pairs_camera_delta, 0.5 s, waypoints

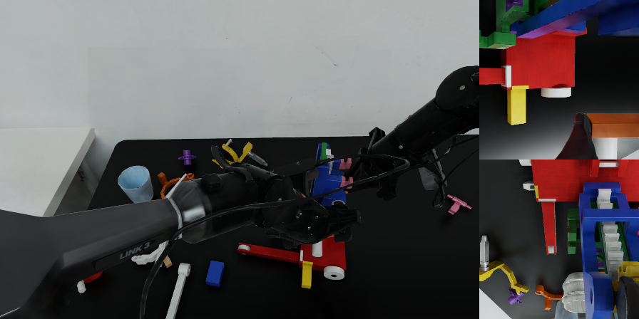R 203 42 536, -44 54 72, -19 73 -66, 11. L 145 122 492, 59 38 71, 81 -27 -52, 58. Camera 635, -4 -68 -73

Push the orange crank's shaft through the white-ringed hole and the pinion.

R: position x=+0 y=+3 z=-3 rotation rx=-1.0 ry=-0.1 rz=-0.1 grip=-11 | L: position x=+2 y=-16 z=+9 rotation rx=+0.6 ry=+0.1 rz=-0.4 grip=-41
